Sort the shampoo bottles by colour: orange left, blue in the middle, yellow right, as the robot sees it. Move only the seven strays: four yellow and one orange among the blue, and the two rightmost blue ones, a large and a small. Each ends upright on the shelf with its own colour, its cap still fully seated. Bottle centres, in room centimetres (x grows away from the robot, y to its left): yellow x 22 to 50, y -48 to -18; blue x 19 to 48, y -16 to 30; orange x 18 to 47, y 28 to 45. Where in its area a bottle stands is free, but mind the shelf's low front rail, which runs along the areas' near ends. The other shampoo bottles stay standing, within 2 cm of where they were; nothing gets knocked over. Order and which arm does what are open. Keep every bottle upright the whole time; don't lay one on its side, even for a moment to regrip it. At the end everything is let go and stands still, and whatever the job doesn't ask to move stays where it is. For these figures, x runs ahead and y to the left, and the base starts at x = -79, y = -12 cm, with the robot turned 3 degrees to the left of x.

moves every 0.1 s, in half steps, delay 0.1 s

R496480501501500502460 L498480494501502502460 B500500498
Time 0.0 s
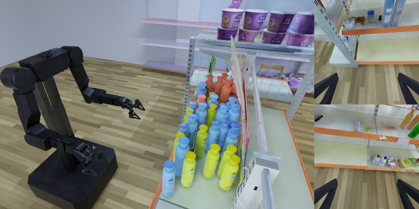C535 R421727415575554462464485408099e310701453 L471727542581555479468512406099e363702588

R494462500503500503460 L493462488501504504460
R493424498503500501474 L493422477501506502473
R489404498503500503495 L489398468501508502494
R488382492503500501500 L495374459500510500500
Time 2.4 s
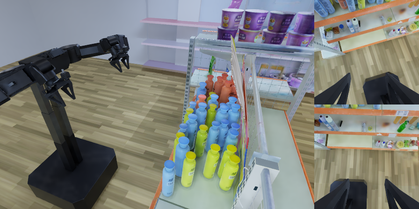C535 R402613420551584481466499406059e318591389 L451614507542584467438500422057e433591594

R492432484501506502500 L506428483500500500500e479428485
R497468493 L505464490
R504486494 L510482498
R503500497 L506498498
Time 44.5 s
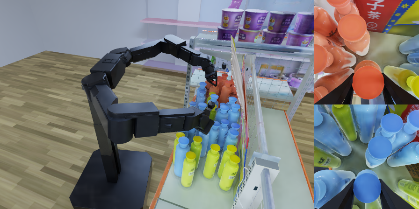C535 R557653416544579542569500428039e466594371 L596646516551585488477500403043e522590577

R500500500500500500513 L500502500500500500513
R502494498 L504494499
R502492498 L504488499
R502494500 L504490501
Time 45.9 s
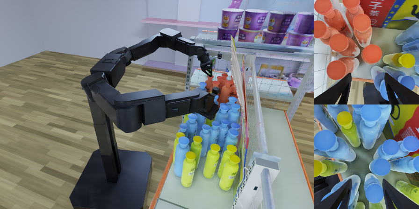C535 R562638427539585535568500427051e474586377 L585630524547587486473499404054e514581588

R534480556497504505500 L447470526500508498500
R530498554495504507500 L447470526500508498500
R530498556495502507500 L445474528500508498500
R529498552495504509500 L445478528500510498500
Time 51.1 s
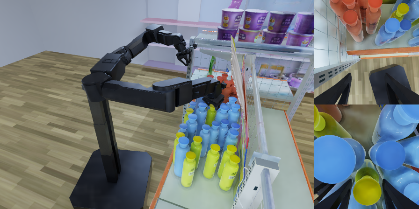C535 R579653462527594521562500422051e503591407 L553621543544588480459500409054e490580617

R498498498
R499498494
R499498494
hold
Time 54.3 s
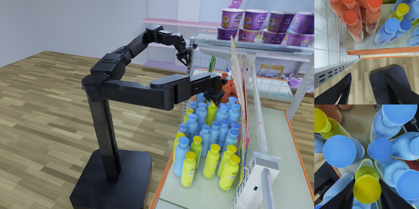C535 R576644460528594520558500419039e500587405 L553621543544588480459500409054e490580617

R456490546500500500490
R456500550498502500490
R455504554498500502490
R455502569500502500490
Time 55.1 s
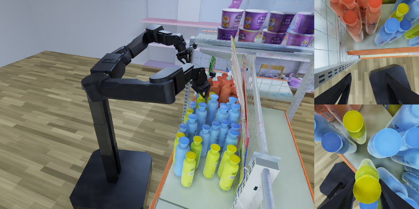C535 R562640479532593517548500412039e501583409 L553621543544588480459500409054e490580617

R451520539498506502490
R435520539499502504490
R425520540501498504490
R425516524500500502490
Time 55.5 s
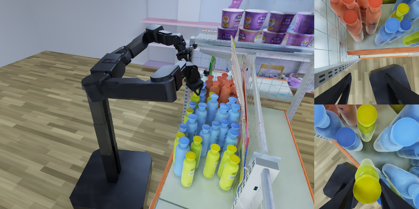C535 R554642482533593514540500408039e502583410 L553621543544588480459500409054e490580617

R425516510498502502490
R429514495498504502490
R435510482500506500490e492518473
R443510469500506500490e487522463
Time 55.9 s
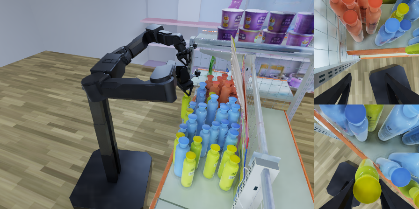C535 R542643480533594511533500406039e501583408 L553621543544588480459500409054e490580617

R447514467500504502490
R448522455501508504490
R450518446500512502490
R448516440500512502490
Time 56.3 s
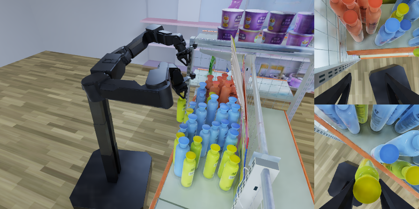C535 R535642472535593509526500403039e497585401 L553621543544588480459500409054e490580617

R461516463501506504490
R464516460501506504490
R467514450500510502490
R461514433500514502490
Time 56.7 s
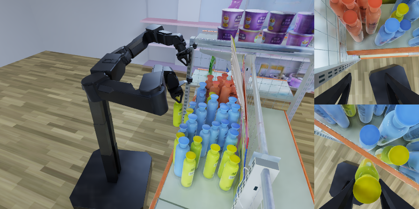C535 R529643462536593506518500402039e491586393 L553621543544588480459500409054e490580617

R470512456500510502490
R470512460500508502490
R469510448500510502490
R464510430501516504490
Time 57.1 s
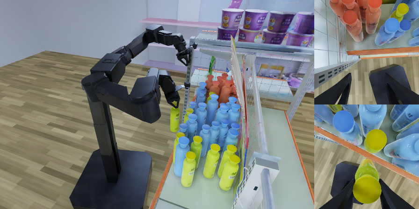C535 R524644451536593503508500400039e484587385 L553621543544588480459500409054e490580617

R475508449498512502490
R478506455498508500490
R474506445498510500490
R468508426498518502490
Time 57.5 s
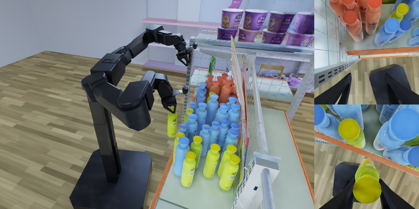C535 R520644440535594500498501400039e474588377 L553621543544588480459500409054e490580617

R475506449498512502490
R478506455498510500490
R478504442498512500490
R472506427498516500490
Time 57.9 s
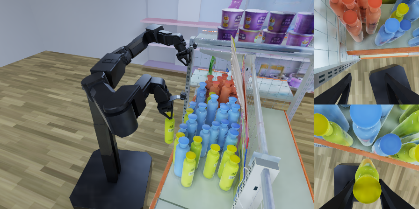C535 R515644427534594497487501401039e462588370 L553621543544588480459500409054e490580617

R479506448498512500490
R480506452498512500490
R480506442498514500490
R476506427498518500490
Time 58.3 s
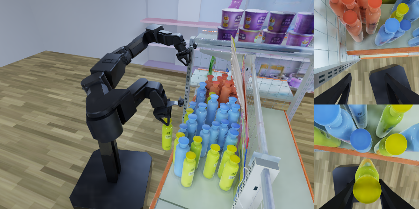C535 R511644415535593493477501403039e450589366 L553621543544588480459500409054e490580617

R483508448498514502490
R491506447498514502490
R495504434498516500490
R493504416500524500490
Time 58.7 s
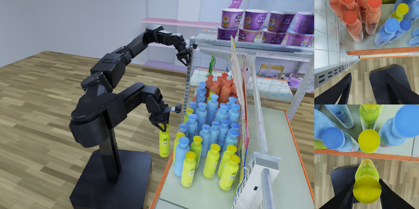C535 R508644404534593489468500405039e440591363 L553621543544588480459500409054e490580617

R492508441500518502490
R501506443500514502490
R507504434498512500490
R506502412500520500490
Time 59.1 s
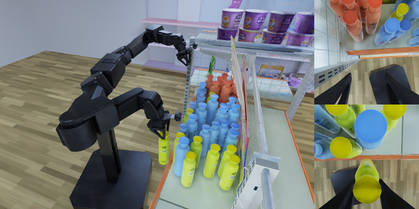C535 R507644394532594487461500408039e432593361 L553621543544588480459500409054e490580617

R502506437500516502490
R509504444498514500490
R515504448498508500490
R525502430498508500490
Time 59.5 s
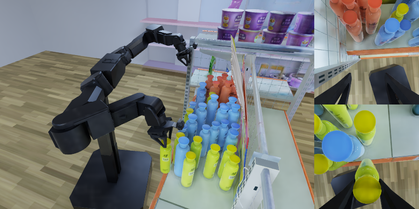C535 R509644382531594485453501412039e427595360 L553621543544588480459500409054e490580617

R528500422498506502490
R532498419
R522500439500506500490
R523502446498502500490
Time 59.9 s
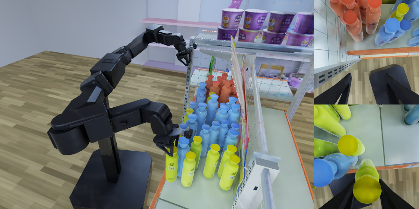C535 R514643370531594484453501412039e426595360 L553621543544588480459500409054e490580617

R526504450498494502490
R535508445499494504490
R539512444499492504490
R549518459499490504490
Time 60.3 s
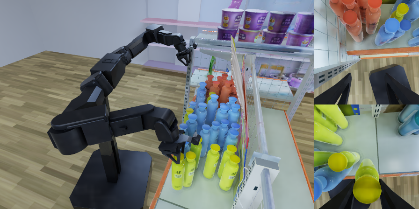C535 R520641361534593486458501409039e427595360 L553621543544588480459500409054e490580617

R552524467499490506490
R534524479499494506490
R528528486499498504490
R525536493499496506490
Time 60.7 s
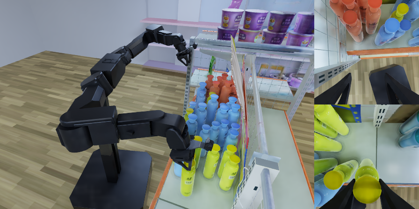C535 R528643355536593489464502407039e434593361 L553621543544588480459500409054e490580617

R527538494497494508490
R522528499499494506490
R510530499
R506534499
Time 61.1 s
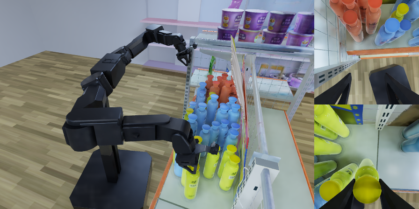C535 R532646354535593489467501406039e438593362 L553621543544588480459500409054e490580617

R504536501
R504532503
R505530505
R505532505
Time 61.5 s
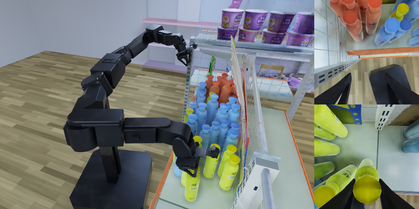C535 R533650354535593489467502406039e439593362 L553621543544588480459500409054e490580617

R505530505
R503524506
R503520506
R503518506
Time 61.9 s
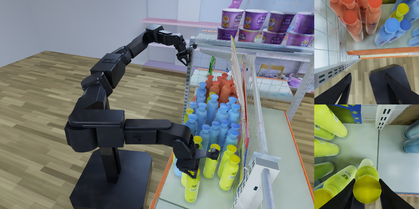C535 R533651354535593489467502406039e439594362 L553621543544588480459500409054e490580617

R503518506
R503518506
R503518506
R503510506
R502506502
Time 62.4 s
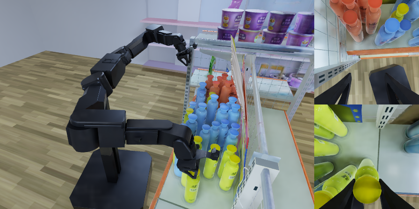C535 R533653354533594489468501405039e440594362 L553621543544588480459500409054e490580617

hold
hold
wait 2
R498502500500500500522
R498502500500500500522
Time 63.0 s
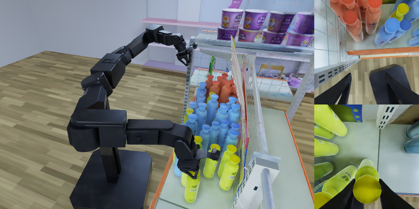C535 R533653354533594489468500405039e441594362 L553621543544588480459500409054e490580617

R498502500500500500519
hold
hold
hold
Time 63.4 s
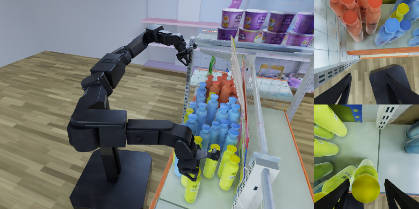C535 R533653354533594489468500405058e441594362 L553621543544588480459500409054e490580617

hold
R498476500
R498450498
R502426514
R504408528497502490500
R502426548494498485500
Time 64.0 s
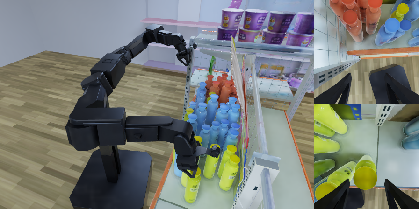C535 R531644356530595489465500406058e439592362 L553621543544588480459500409054e490580617

R500446561493496481500
R493464568493496481500
R488470562493498479500
R489474566493496481500
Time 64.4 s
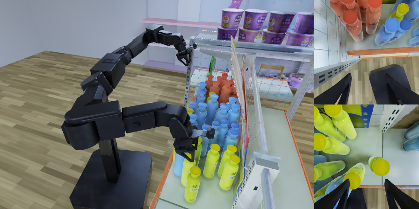C535 R532639365540590484464500407058e437591362 L553621543544588480459500409054e490580617

R489476568494496483500
R492480545496494486500
R493482541496494488500
R492482531496502486500
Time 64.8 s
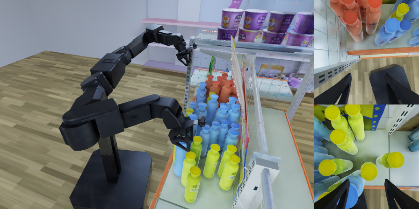C535 R530637375548586482464500407058e435592362 L553621543544588480459500409054e490580617

R491486542496498488500
R494490531497496494500
R496490527497496494500
R497490523497500492500
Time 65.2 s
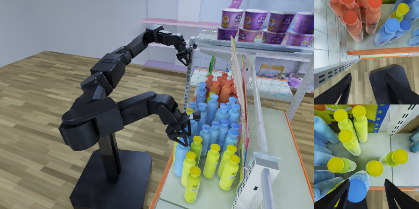C535 R529635380553582479463500407058e435592362 L553621543544588480459500409054e490580617

R498490527497498494500
R498494527499496496500
R501494526497496496500e508508499
R499496526497496496500e508508499
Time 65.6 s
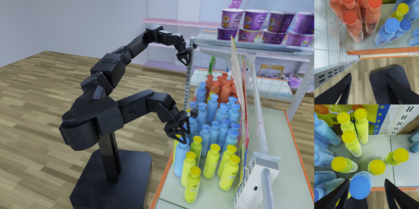C535 R528635382555581478462500408058e435592362 L553621543544588480459500409054e490580617

R500498528497496494500
R499494522
R500498516
R501498510
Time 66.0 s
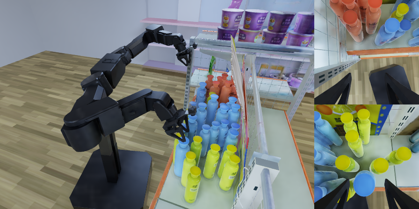C535 R528634385557579477462500408058e436593362 L553621543544588480459500409054e490580617

R501498508
R501496508
R501496508
R501498508
R501498506
hold
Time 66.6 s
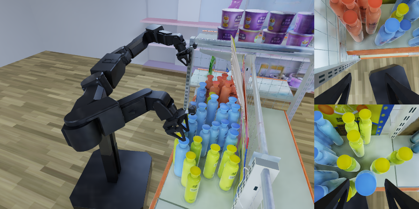C535 R528634386557579477463500407058e436593362 L553621543544588480459500409054e490580617

hold
hold
R498518502500504500500
R499532504500508500500
R495540509501506504500
